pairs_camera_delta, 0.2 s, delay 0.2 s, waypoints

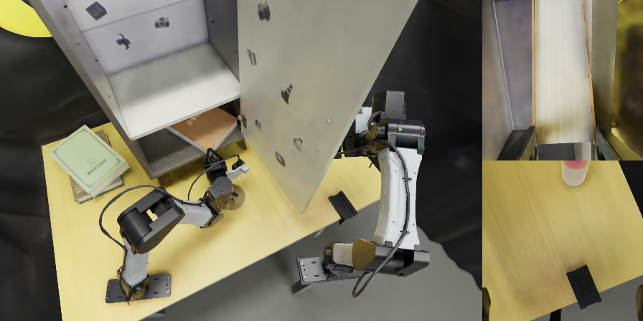R 308 -38 787, -3 5 100, 100 -6 4, 98. L -102 -19 954, -30 -82 48, 0 51 86, 40. Camera 971, -2 -50 -87

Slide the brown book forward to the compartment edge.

R: position x=+0 y=+0 z=+0 grip=+1 | L: position x=-2 y=+18 z=-14 rotation rx=-0.2 ry=-0.7 rz=-1.2 grip=-23
